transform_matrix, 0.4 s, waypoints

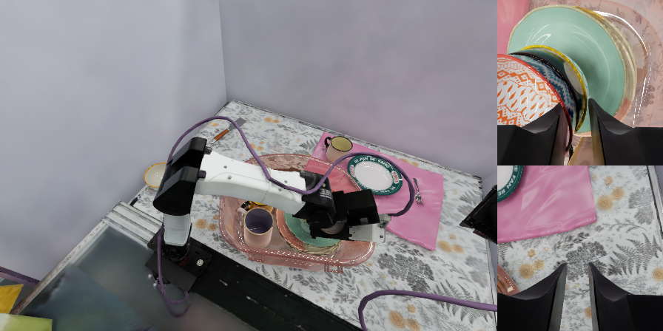R 326 -350 234, 64 -16 -75, -30 -95 -5, 21. L 217 -50 141, 44 -28 -85, -88 -30 -36, 20. Camera -123 4 726, 57 29 -77, 46 -89 1
right matrix: 0.706 -0.299 0.643 0.326 -0.255 -0.953 -0.163 -0.350 0.661 -0.049 -0.749 0.234; gripper: 0.021
left matrix: 0.156 -0.883 0.443 0.217 -0.911 -0.302 -0.281 -0.050 0.382 -0.360 -0.851 0.141; gripper: 0.020

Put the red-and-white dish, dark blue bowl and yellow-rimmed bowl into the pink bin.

right matrix: 0.705 -0.304 0.640 0.327 -0.258 -0.951 -0.168 -0.350 0.660 -0.047 -0.750 0.234; gripper: 0.022
left matrix: 0.135 -0.858 0.496 0.228 -0.900 -0.315 -0.301 -0.052 0.414 -0.406 -0.815 0.145; gripper: 0.036
